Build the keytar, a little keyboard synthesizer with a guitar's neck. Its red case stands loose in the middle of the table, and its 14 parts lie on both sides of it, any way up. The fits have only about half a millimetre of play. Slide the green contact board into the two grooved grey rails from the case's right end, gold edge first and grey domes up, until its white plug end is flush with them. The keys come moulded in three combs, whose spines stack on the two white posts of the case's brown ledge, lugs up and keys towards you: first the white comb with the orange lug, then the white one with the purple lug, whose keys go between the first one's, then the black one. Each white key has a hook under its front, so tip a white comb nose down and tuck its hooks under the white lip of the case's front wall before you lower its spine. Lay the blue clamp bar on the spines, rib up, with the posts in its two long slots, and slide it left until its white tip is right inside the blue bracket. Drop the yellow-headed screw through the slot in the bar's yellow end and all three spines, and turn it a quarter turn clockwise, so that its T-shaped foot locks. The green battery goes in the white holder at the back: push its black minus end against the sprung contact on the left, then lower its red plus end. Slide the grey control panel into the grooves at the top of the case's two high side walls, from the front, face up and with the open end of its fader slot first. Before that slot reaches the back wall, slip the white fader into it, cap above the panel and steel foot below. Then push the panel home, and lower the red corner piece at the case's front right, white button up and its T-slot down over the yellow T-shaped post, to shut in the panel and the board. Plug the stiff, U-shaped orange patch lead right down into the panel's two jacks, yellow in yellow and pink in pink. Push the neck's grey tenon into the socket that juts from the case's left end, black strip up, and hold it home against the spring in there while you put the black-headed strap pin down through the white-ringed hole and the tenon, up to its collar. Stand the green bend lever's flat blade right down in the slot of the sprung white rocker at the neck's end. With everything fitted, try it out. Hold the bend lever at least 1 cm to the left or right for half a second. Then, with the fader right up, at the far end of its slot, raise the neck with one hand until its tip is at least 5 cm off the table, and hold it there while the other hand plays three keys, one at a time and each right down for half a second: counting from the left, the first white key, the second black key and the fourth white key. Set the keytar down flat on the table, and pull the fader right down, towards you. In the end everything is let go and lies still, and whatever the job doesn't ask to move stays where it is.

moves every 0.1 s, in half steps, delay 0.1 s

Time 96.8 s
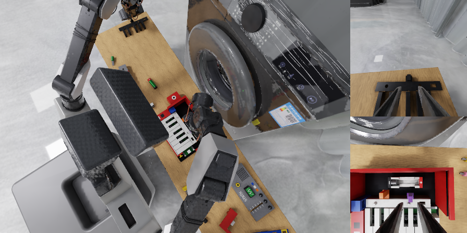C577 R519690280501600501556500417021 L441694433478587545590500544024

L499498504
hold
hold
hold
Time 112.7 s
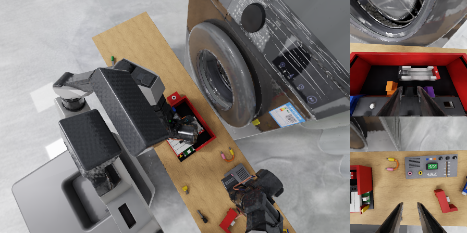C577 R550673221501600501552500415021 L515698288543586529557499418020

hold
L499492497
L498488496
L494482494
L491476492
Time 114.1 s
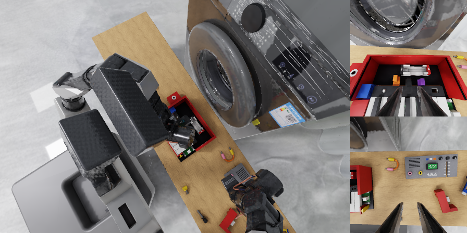C577 R550673221501600501552500415021 L511689285543586528557499418020

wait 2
R519508479500506500500
R540514457500512500500
R549518446498514499500
R551522447498514499506
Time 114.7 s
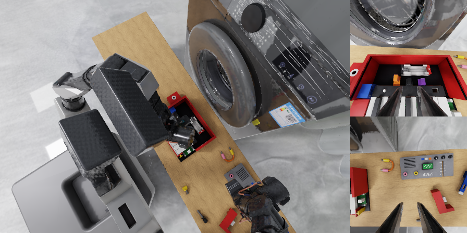C577 R555675214500600500548500412021 L511690285543586529557499418020

R554522447500516500506
R553520448500516500500
R554520447498516499508
R554522447498514499507
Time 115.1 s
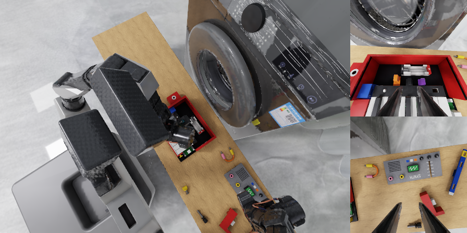C577 R563678206500600501541501409028 L511690285543586529557499418020

R553522448498514499500
R551522447500514500500
R552522446500514500500
R551522445500514500500
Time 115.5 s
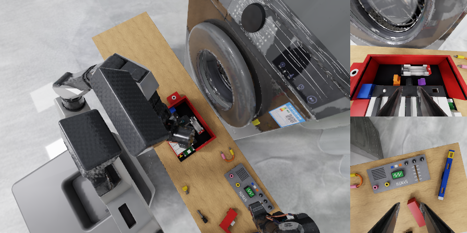C577 R573682196501600501533500405032 L511690285543586529557499418020

R549522446499514502500
R551522445499514502500
R551524447500514500500
R548524445500514500500
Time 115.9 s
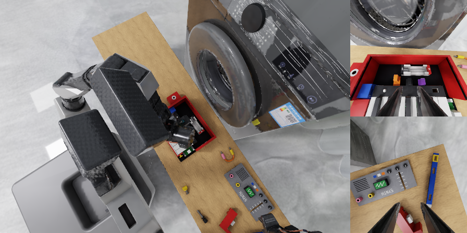C577 R584685185501600500523500403032 L511690285543586529557499418020

R547524447499512502500
R543522452499512502500
R531516468500508500500
R521520475500506500500
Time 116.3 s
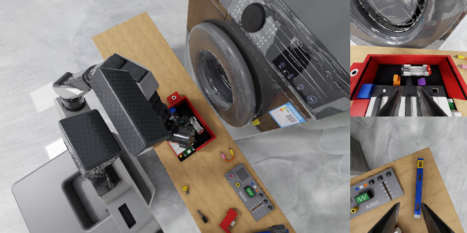C577 R592689176501600500515500401032 L511690285543586529557499418020

R518520480
R516520482500504500500
R513518484
R512514489502504501500
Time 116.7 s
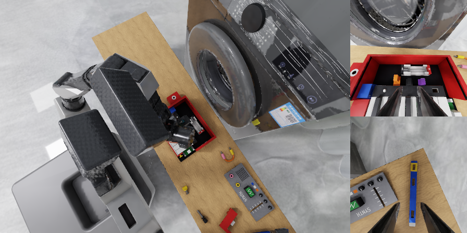C577 R595692173501600500513500401032 L511690285543586529557499418020

R511512490
R509512489
R508512491500504500500
R508512491
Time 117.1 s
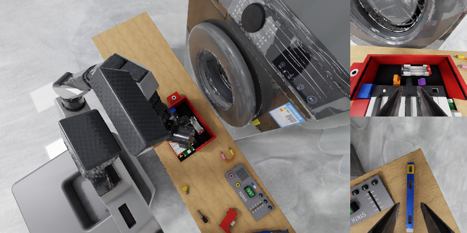C577 R597694171501600500511500401032 L511690285543586529557499418020

R506508494
R502504497
hold
hold
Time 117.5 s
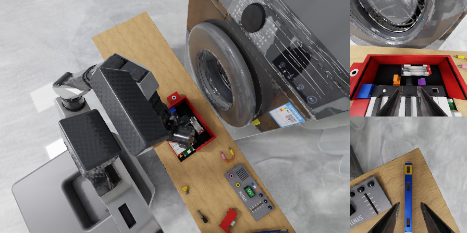C577 R597695170501600500511500401032 L511690285543586529557499418020

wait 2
R492512505
R483524508
R483520508
R491522506
R501522503
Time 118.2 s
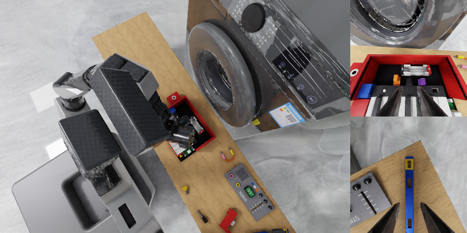C577 R595699171500600501510501401032 L511690285543586529557499418020

R498526503
R496520502
R496516502
R499516502
